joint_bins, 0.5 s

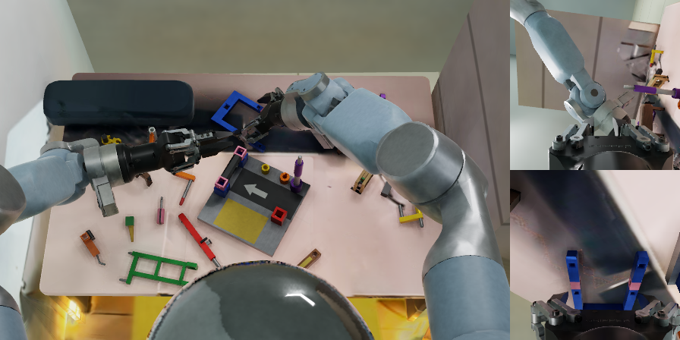R joints 11 81 -103 29 -82 3 25, 709 -52 7, 43 48 -76, -75 66 0, 96. L joints -19 -71 124 -49 16 -38 -76, 553 -4 203, 15 -99 -2, -12 0 -99, 28. Camera 5 8 1215, 43 -5 -90, -11 -99 0

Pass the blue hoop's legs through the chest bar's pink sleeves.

126 126 141 129 115 131 126 115 128 128 128 128 128 128 128 72
